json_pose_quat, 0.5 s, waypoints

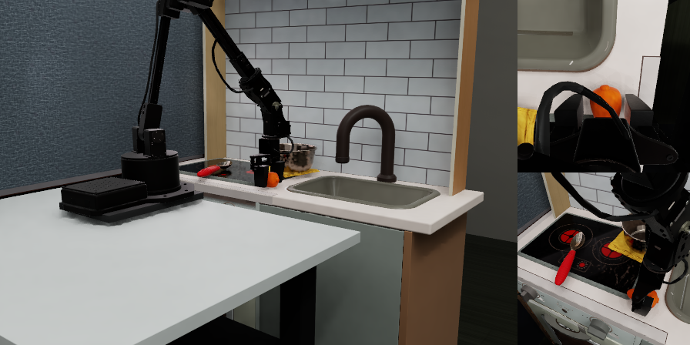R 236 -89 17, 1 -1 -100, -100 -4 -1, 42. Camera -651 -768 247, 77 61 -19, 62 -78 0
{"arm": {"position": [0.236, -0.089, 0.017], "rotation": [0.002, 0.722, -0.692, 0.007], "gripper": 0.042}}

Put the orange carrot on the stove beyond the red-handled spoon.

{"arm": {"position": [0.236, -0.089, 0.037], "gripper": 0.018}}
